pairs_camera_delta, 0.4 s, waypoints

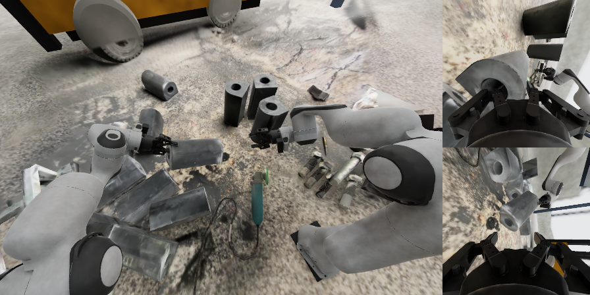R 169 -36 839, -95 16 27, -31 -63 -72, 85. L -249 -1 771, 81 18 56, 54 -60 -59, 44. Camera 911, -1 -50 -87

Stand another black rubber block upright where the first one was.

R: position x=+6 y=+3 z=-3 rotation rx=+0.0 ry=+0.9 rz=-1.0 | L: position x=-1 y=-2 z=-2 rotation rx=-0.1 ry=+0.1 rz=-0.6 grip=-41
